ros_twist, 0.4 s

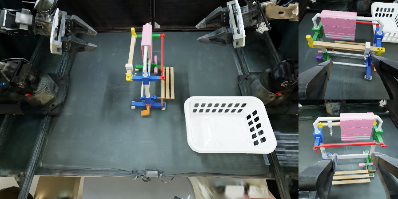R 43 -146 305, 7 94 -32, 100 -7 2, 48. L 30 180 293, 13 -92 -36, -99 -15 4, 59. Camera -399 -5 674, 50 2 -87, 1 -100 -2

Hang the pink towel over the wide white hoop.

right_twist: {linear: {x: 0.000, y: -0.002, z: 0.002}, angular: {x: 0.00, y: 0.00, z: 0.00}}
right_gripper: {position: 0.048}
left_twist: {linear: {x: 0.000, y: 0.000, z: 0.000}, angular: {x: 0.00, y: 0.00, z: 0.00}}
left_gripper: {position: 0.060}
